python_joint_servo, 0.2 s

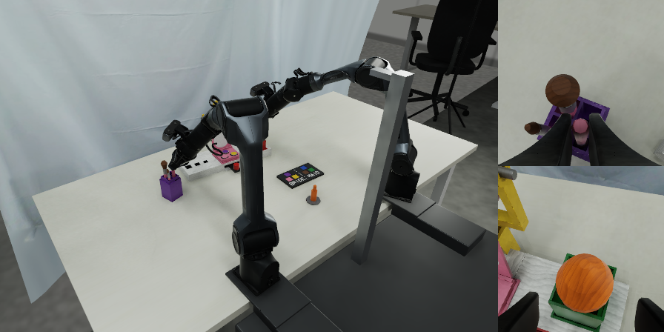R joints -1 113 -80 -29 21 38, 492 -86 147, 69 14 -71, 20 -98 0, 59. L joints -20 102 -63 51 43 -89, 417 288 123, 50 42 -76, 64 -77 0, 10. Camera -481 634 722, 69 -48 -54, -58 -82 0
right.servo_j([-0.021, 1.966, -1.390, -0.510, 0.362, 0.667])
right.gripper.move(0.059)
left.servo_j([-0.349, 1.781, -1.107, 0.882, 0.752, -1.547])
left.gripper.move(0.010)

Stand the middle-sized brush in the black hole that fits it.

right.servo_j([-0.018, 1.956, -1.414, -0.445, 0.404, 0.670])
right.gripper.move(0.032)
left.servo_j([-0.347, 1.761, -1.130, 0.850, 0.785, -1.509])
left.gripper.move(0.000)
